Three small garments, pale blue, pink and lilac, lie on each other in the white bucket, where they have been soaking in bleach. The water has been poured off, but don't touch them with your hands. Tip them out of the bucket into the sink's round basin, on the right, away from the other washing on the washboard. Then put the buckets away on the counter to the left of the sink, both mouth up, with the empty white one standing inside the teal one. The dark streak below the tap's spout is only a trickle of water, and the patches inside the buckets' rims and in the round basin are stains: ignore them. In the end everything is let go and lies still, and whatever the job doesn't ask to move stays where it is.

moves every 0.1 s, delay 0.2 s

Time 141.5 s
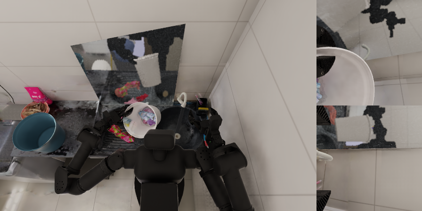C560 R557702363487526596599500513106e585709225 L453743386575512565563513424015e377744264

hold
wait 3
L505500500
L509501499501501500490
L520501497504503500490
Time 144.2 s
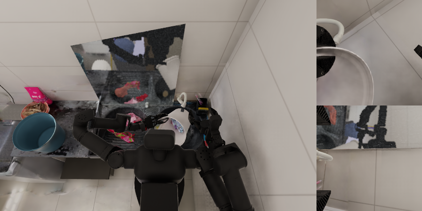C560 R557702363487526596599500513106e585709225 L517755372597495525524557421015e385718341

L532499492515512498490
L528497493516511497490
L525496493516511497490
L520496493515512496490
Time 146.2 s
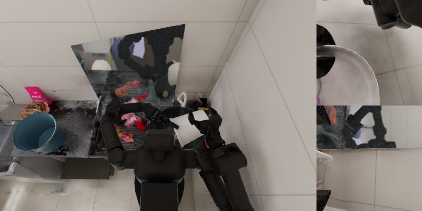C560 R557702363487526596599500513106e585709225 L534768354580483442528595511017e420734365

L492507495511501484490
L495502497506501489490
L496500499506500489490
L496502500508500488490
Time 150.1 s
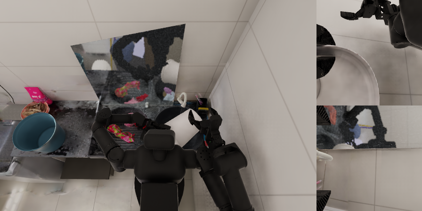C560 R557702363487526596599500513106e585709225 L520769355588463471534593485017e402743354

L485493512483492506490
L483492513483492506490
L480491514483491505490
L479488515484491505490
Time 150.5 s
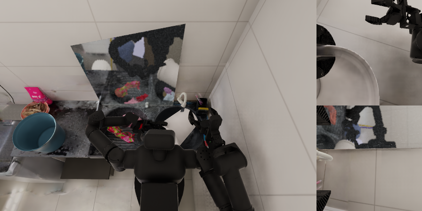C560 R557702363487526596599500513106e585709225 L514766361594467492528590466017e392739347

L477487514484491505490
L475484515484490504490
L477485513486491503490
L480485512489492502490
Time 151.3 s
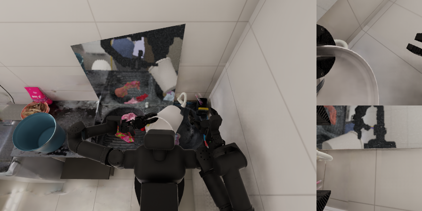C560 R557702363487526596599500513106e585709225 L496756376594484530532572439017e373730321

L476485511489492501490
L477484511491492500485
L478482509492493500486
L474482510490493500486
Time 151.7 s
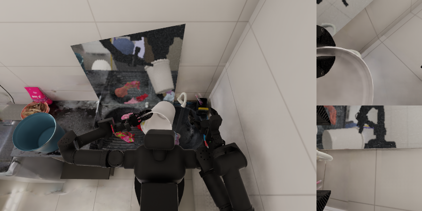C560 R557702363487526596599500513106e585709225 L486752382590492543538563432015e369730305

L474482510492493499490
L474482508492493500490
L471483508491492500490
L471481509492492499490
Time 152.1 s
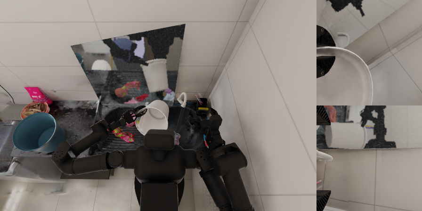C560 R557702363487526596599500513106e585709225 L475747387585500553545553428015e368731290

L470483508492492500490
L469483507493492500490
L468482507493492500490
L468484505493492500490
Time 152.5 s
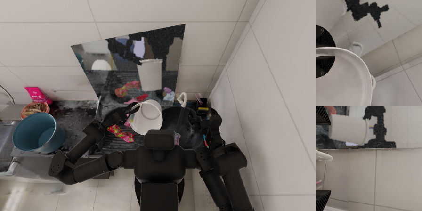C560 R557702363487526596599500513106e585709225 L462742391577509563554542427015e370732277

L467483505494492500490
L467484504493492500490
L466484504494491500490
L464484503495490499490
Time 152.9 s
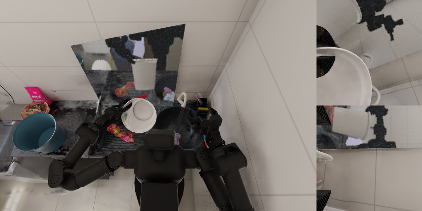C560 R557702363487526596599500513106e585709225 L449737393569518570563533430015e373733269

L464485502494491499490
L464485500494491500490
L463484499495490500490
L464485499495490499490
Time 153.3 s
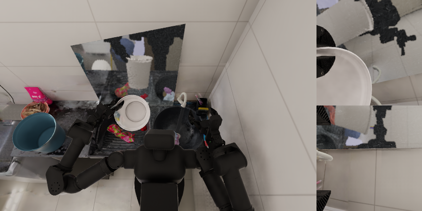C560 R557702363487526596599500513106e585709225 L435733394559526576572525435015e374732265

L463486497495490499490
L463486496496490499490
L463486495496489499490
L464487493496489499490e501500499
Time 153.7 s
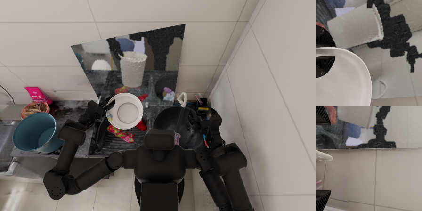C560 R557702363487526596599500513106e585709225 L421729392548533581581519444015e375731263

L464487492496490500490e500500499
L465485492497490499490
L465485491497490499490
L466488489497490499490
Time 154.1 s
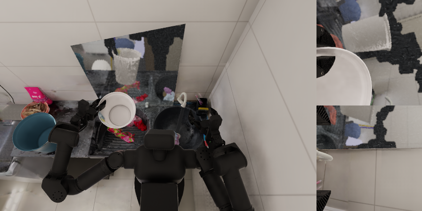C560 R557702363487526596599500513106e585709225 L406726389535540585589515456015e375730262

L466488489497489499490
L466489487497489499490
L466488487498489500490
L467489486498490499490
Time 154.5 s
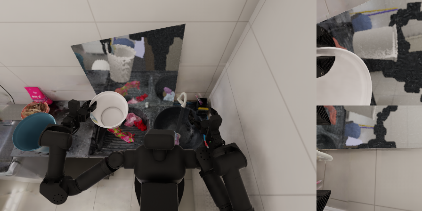C560 R557702363487526596599500513106e585709225 L393722384523545586594512469015e376727260

L468489485497490499490
L467489485497489499490
L468489485498489499490
L469490484498489499490e510482485
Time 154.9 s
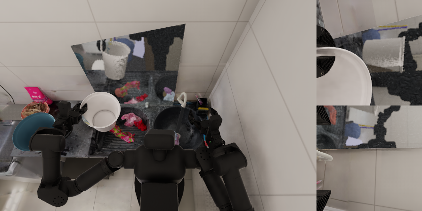C560 R557702363487526596599500513106e585709225 L379719377509550586598510483015e377724258

L468490483498489500490e513478481
L467490483498489500490
L469490482499489499490
L469490481499489499490
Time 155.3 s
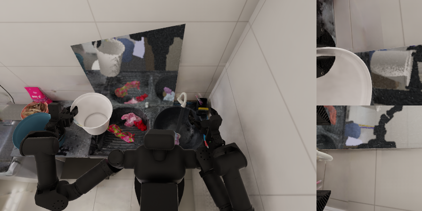C560 R557702363487526596599500513106e585709225 L366716370496553584599510499015e380717253

L469490482498489500490e517475484
L469490482499489499490e520471483
L469491481499489499490
L471491482499490499490
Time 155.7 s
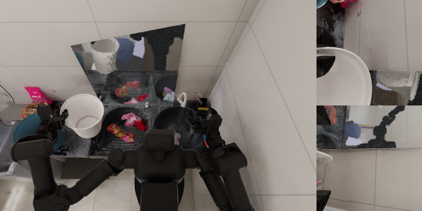C560 R557702363487526596599500513106e585709225 L354713362483556581598510514015e384711249

L482493490500494499490
L485493492500494499490e512484494
L484494491500494499490e513482493
L482495490500494500490
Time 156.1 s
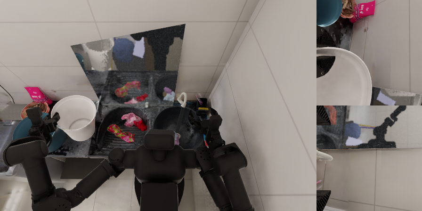C560 R557702363487526596599500513106e585709225 L345711356474558578596509525015e388705246

L486496493500496499490
L490496496501497499490
L492496497501497500490
L492496497e507491497
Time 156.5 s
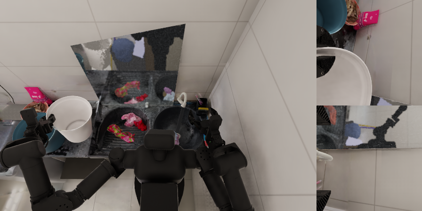C560 R557702363487526596599500513106e585709225 L340709352469559575594509532015e392700244

L492496497501498500490e508490497
L491497496500497499490
L492497497501497499490
L492496497
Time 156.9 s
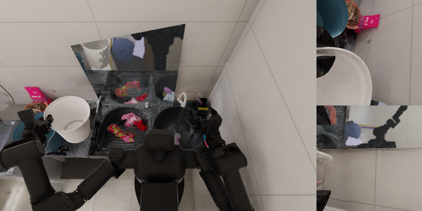C560 R557702363487526596599500513106e585709225 L337709351467559574593509534015e394697243

L494497498501498500490
L495497499
L497498500
L498498500
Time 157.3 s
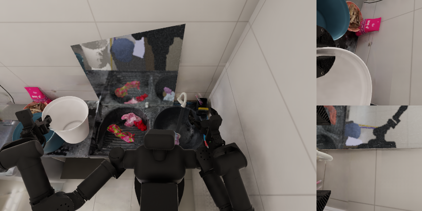C560 R557702363487526596599500513106e585709225 L336708350465559573593509537015e394696244

L498498500
L498498501
L498498501
hold
hold
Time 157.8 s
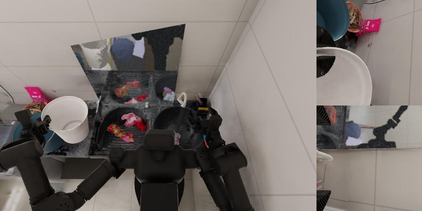C560 R557702363487526596599500513106e585709225 L335708350465558573592509537015e394696244

hold
L496498499500499499490
L493497498501498499490
L484494496502495498490
L476492494503493498490
L469490492504492497490
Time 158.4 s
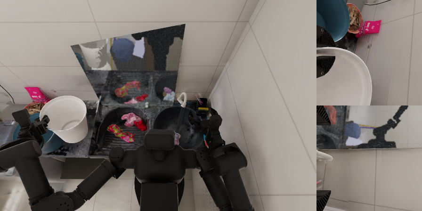C560 R557702363487526596599500513106e585709225 L333707349464558573591507540015e394695244

L468491492504492496490
L467491492504491496490
L468491492504491496490
L467492491504491496490
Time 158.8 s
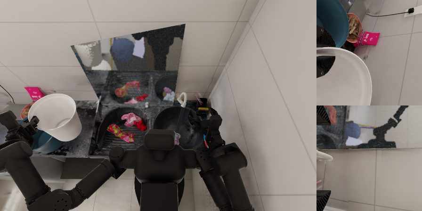C560 R557702363487526596599500513106e585709225 L320703345458556572586500550015e393693247

L466493491504491496490
L466494491505491496490
L467494491505490496490
L467495490504490496490
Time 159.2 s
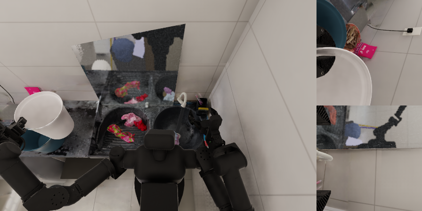C560 R557702363487526596599500513106e585709225 L305699341451554569578491562015e390690252

L466496491504491497490
L466497491504492497490
L467499492503492497490
L466501492503491498490
